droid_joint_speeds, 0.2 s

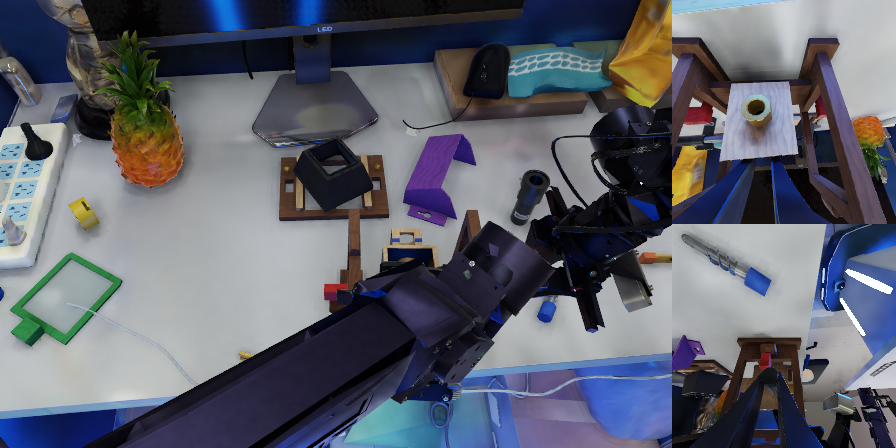R joints -12 95 67 -58 -27 94, 312 -289 94, 11 42 -90, -96 27 1, 14. L joints -66 134 117 -39 -34 144, 341 -170 109, 67 -17 -73, 27 96 3, 17. Camera 71 -12 607, 59 -15 -80, -25 -97 0

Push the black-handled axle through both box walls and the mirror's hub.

[0.08, 0.00, 0.00, 0.04, 0.00, 0.08, 1.00, 0.00, 0.00, 0.00, 0.00, 0.00, 0.00, 1.00]
